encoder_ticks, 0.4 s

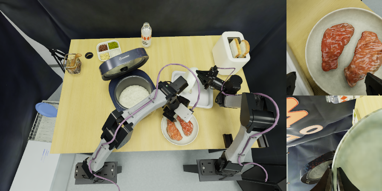R joints -9 122 53 70 -62 105, 473 -236 170, 59 80 1, -18 15 -97, 6. L joints -51 132 119 -63 29 82, 255 -124 131, -24 -46 -85, -71 68 -17, 81. Camera 17 57 939, 40 1 -92, -2 -100 -2
1947,3433,2651,2848,1341,3239,6,1472,3553,3398,1332,2374,2985,81

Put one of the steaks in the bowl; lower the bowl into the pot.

1940,3427,2653,2932,1335,3274,0,1478,3635,3504,1262,2415,3052,80
